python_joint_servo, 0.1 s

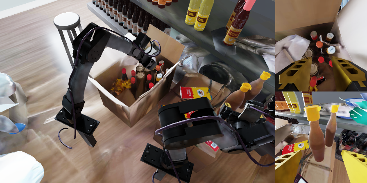R joints -59 78 28 21 -56 -25, 278 -429 492, 96 1 -26, 1 -100 0, 93. L joints -18 123 79 -7 12 12, 491 38 368, 51 -38 -77, -57 -82 2, 45. Camera -202 -189 1094, 53 24 -82, 42 -91 0
right.servo_j([-1.034, 1.354, 0.485, 0.369, -0.986, -0.434])
right.gripper.move(0.093)
left.servo_j([-0.306, 2.152, 1.372, -0.127, 0.204, 0.217])
left.gripper.move(0.045)

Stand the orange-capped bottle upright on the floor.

right.servo_j([-1.041, 1.211, 0.558, 0.020, -0.905, -0.501])
left.servo_j([-0.318, 2.244, 1.382, 0.014, 0.199, 0.216])
left.gripper.move(0.044)
